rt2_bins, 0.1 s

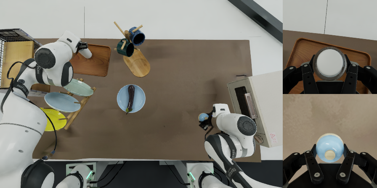R 384 -400 26, 1 0 -100, 71 -71 0, 64. L 818 356 140, 57 6 -82, 11 -99 0, 60. Camera 444 -6 866, 12 0 -99, 0 -100 0

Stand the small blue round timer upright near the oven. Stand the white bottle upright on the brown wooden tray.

0 128 129 127 129 130 127 184 128 128 128 128 128 128 196
